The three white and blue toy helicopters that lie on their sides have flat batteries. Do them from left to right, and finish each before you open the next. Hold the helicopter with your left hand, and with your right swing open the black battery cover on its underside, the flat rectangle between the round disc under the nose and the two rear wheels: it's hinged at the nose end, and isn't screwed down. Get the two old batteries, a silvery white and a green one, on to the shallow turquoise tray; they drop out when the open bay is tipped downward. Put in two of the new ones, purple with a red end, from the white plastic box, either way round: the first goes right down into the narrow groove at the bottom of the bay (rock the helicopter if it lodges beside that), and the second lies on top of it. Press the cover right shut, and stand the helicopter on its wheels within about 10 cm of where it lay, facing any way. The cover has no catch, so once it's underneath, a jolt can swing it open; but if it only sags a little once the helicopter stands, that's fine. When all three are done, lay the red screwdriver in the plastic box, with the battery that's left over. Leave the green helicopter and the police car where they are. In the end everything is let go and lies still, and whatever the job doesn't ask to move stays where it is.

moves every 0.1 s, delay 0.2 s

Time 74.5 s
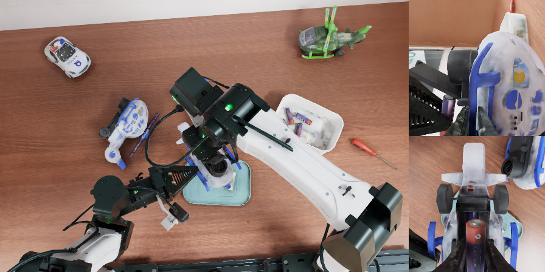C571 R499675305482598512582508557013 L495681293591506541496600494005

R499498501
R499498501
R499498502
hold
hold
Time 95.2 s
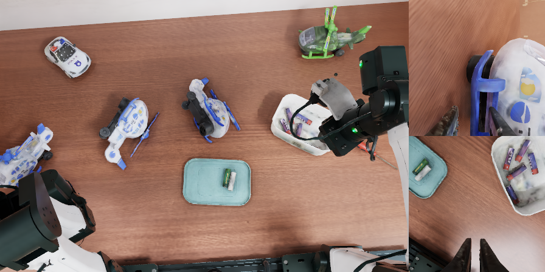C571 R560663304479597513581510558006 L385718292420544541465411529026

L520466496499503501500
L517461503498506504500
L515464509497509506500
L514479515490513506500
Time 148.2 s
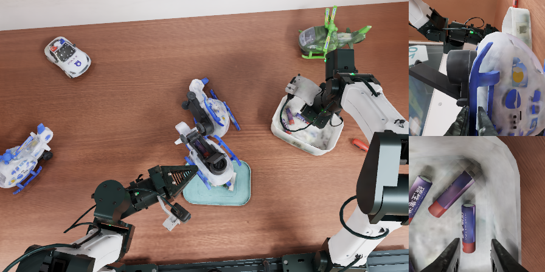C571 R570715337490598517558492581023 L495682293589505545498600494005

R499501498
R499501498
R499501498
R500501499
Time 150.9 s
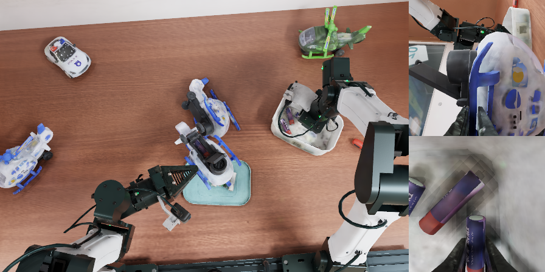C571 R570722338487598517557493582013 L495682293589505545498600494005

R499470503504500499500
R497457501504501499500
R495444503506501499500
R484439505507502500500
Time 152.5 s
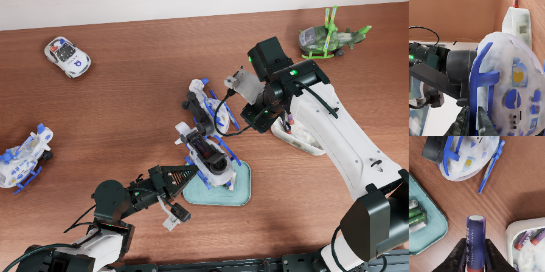C571 R523682323481597513565502576013 L495682293589505545498600494005

R478468498505511504500
R478472494504511504500
R475475489503510503500
R467473484504510504500
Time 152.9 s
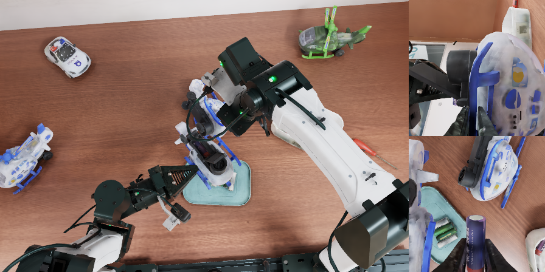C571 R512675319479596517571503571013 L495682293589505545498600494005

R476477490504509503500
R483484489503509502500
R487488488503509502500
R486489485503508502500
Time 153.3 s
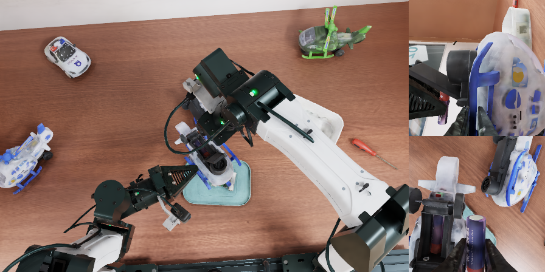C571 R504672314477596518573504568013 L495682293589505545498600494005

R489490486503508502500
R495490491503507502500
R499492494503506502500
R500492496504505502500
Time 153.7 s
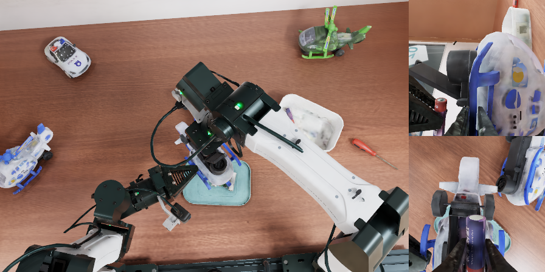C571 R498673308478596518576505565013 L495682293589505545498600494005

R501493496504504502500
R501492496504504502500
R501492497504504502500
R500492497504504502500
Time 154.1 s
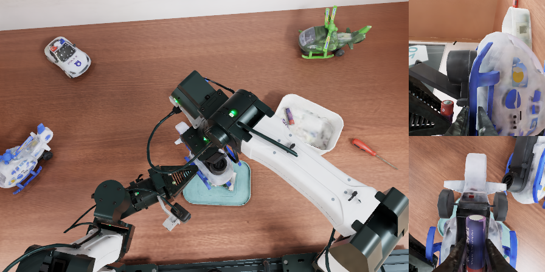C571 R498676307478596518577506564013 L495682293589505545498600494005

R501491497504503502500
R502489498504503502500
R503486500504503502500
R503485501505503502500
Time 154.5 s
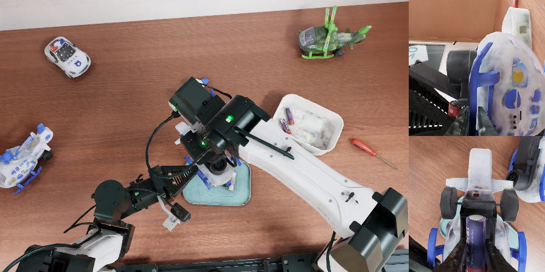C571 R497678305479596517577506563013 L495682293589505545498600494005

R502485501505503502500
R502485501505502502500
R502485501504502502500
R502487502504502502500
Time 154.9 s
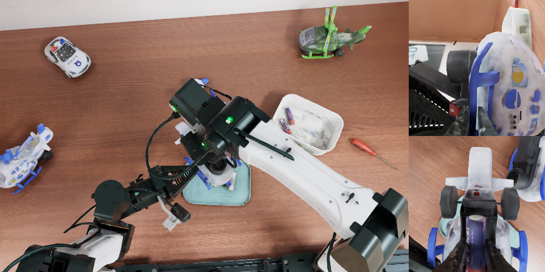C571 R497677305478596518578505563013 L495682293589505545498600494005

R501492502502501501500
R500496501
R500498501
R499498501
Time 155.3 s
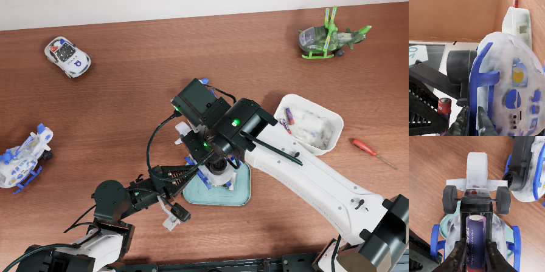C571 R498675306477595522578505562013 L495682293589505545498600494005

R499498501
R499498501
R499498501
R499498501
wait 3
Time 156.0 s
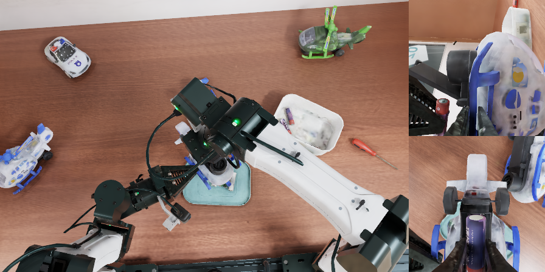C571 R497674306477595522578505562013 L495682293589505545498600494005

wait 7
R500507500
R499512499
R499516499
R502519497
R503519496
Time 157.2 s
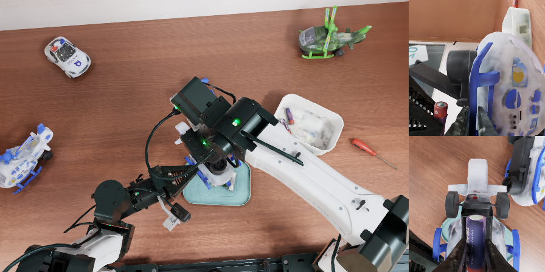C571 R497675307476594523578505562013 L495682293589505545498600494005

R503516495
R504513495
R506510494
R507508493
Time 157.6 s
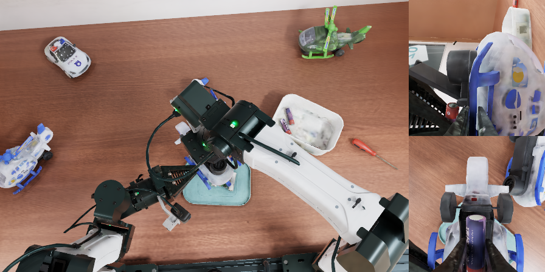C571 R497677306477595522578505562013 L495682293589505545498600495005

R507506492
R507503492
R505500494
R504499495
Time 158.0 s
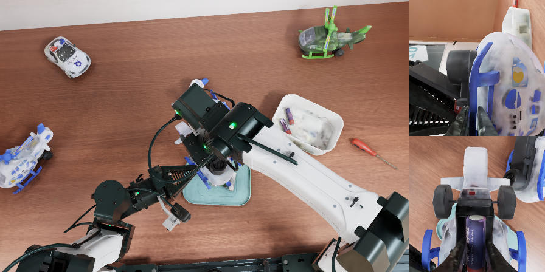C571 R498679305478595521579504562013 L495682293589505545498600495005

R503500495
R503501495
R503501495
R502500496
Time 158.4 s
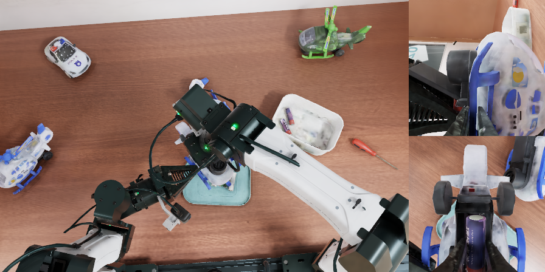C571 R498679305478595521579504562013 L495682293589505545498600495005

R501500498
R501501498
R501502498
R501501498
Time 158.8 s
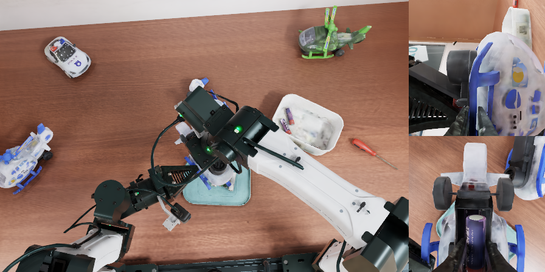C571 R499679304477595522578505562013 L495682293589505545498600495005

hold
hold
hold
R500501499500500500514
R500501499500500500510
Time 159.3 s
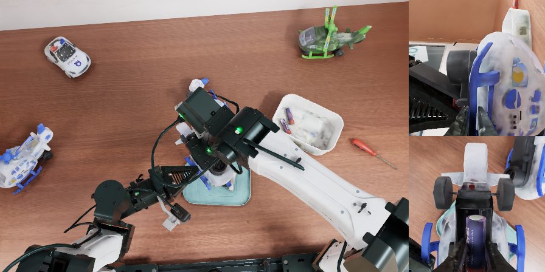C571 R499679304477595522578505562016 L495682293590505544498600495005

hold
hold
hold
hold
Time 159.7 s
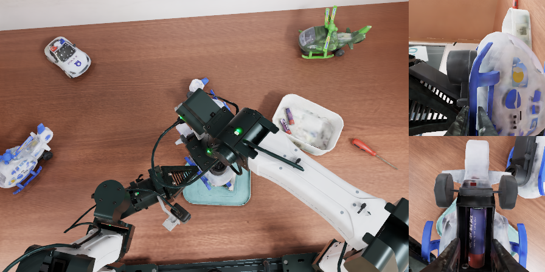C571 R499679304477595522578505562024 L495682293589505544498600494005

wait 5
R501485500500501501495
R502470498500501501495
R504454497503501503492
R502443498507501507492
R510450489508501508493
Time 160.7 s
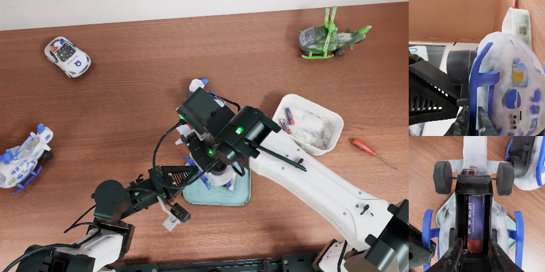C571 R501674302479596520579504562016 L495682293589505545498600494005

R515460482508501507495
R520478475507501505500
R524498472505501502500
R518517480
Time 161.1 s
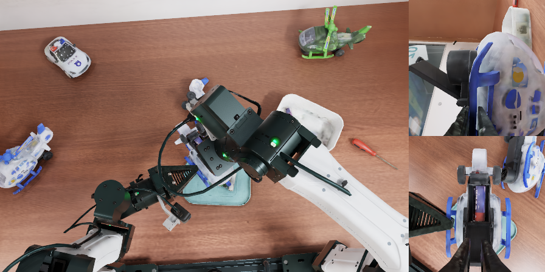C571 R505659296469591529578507562006 L495682293589505545498600494005

R512526488
R505530495500502497500
R502529498499501497500
R497517506499501497500
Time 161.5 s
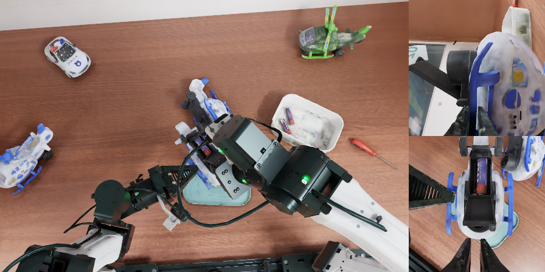C571 R510665290468590531578507562006 L495682293589505545498600494005

R494508511499501497500
R487502520497500495500
R480498527495500494500
R476496533493500494500
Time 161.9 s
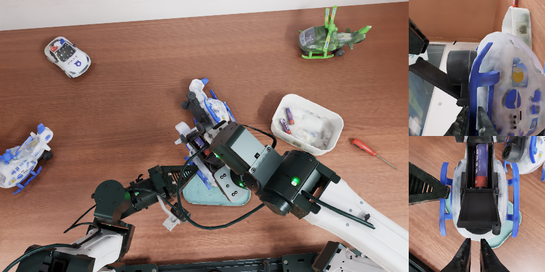C571 R508670292472592528579506561006 L495682293589505545498600494005

R474496535493499494500
R475503533493498494500
R478509528494497496500
R483510521495498497500
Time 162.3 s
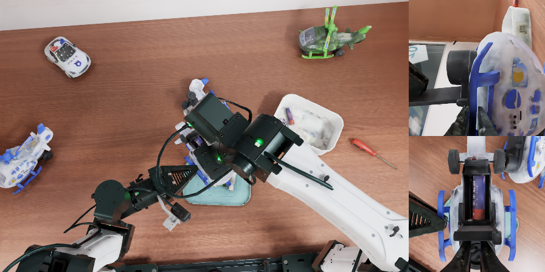C571 R501670301480596521580504560006 L495682293589505545498600494005

R488511516495498497500
R490511513496498498500
R492512512496498498500
R494511510496498498500
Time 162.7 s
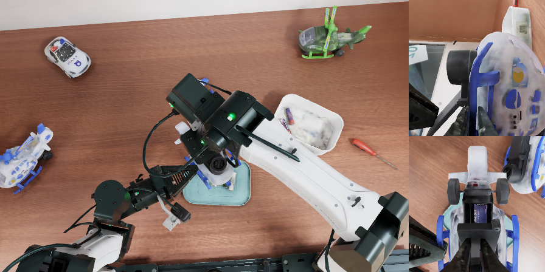C571 R497673305482597517580504560006 L495682293589505545498600494005

R495510508497499499500
R496511506
R496512506
R497512505
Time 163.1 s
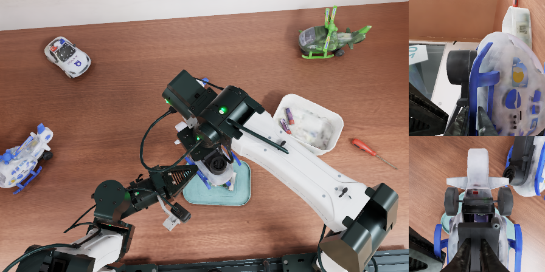C571 R496674306482597516579504561006 L495682293589505545498600494005

R499515503497499498500
R500517502497499498500
R500516502497499498500
R501514502497499498500
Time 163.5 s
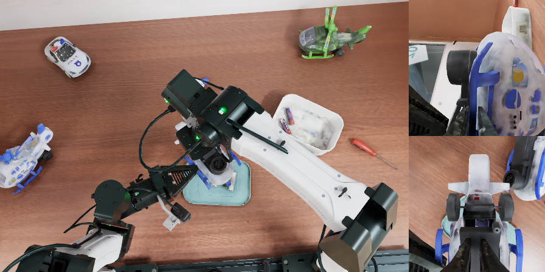C571 R496675307482597517579505561006 L495682293589505545498600494005

R500511502497499498500
R500511502497499498500
R500510502498499498500
R500510502498499498500
R500510502498499498500
R500508502
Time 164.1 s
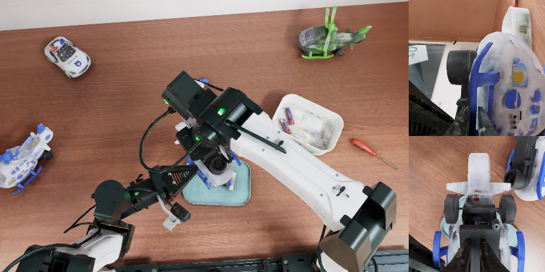C571 R496676307482597516579504561006 L495682293589505545498600494005

R500504502
hold
hold
hold
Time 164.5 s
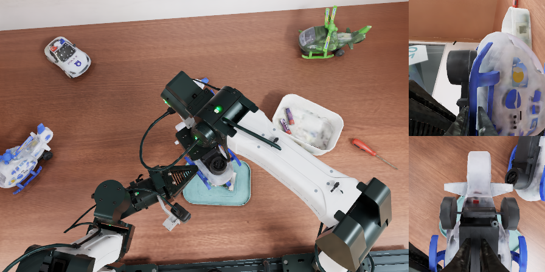C571 R496678307483598514579505561006 L495682293589505545498600494005

R500502501
R500504501
R500504501
R501505500
R501504500
R502504500
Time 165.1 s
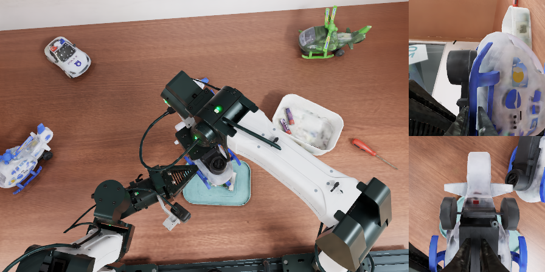C571 R495678307483597515579505562006 L495682293589505545498600494005

R502504500
R502504499
R502503499
R502502499
R501501499
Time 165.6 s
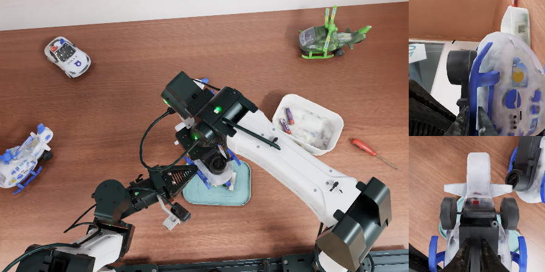C571 R495679307483597514579505562006 L495682293589505545498600493005

R501501499
R507489497
R513478496
R525471496
R533465498502500502500 L499499503
R525467500504499504500 L498500504
R527470498505498505500 L498503504
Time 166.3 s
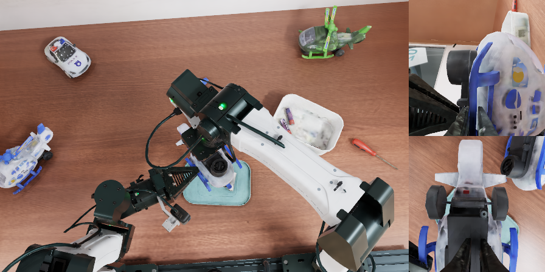C571 R503677306487599511580504560006 L495681292590504543498600496005

R532477496504497504500 L499503503
R537479496503498504500 L499503502
R538477496503497504500 L499503502
R538478495503496504500 L500502501
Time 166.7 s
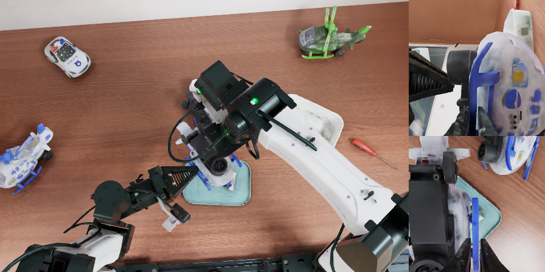C571 R516673307487598512581503558006 L495681293590504544498600496005

R538479495503496504500
R538480495503496504500 L497498504496498497495
R538480494503495504500 L493494508492495493495
R537481494503495504500 L490491511489493491495
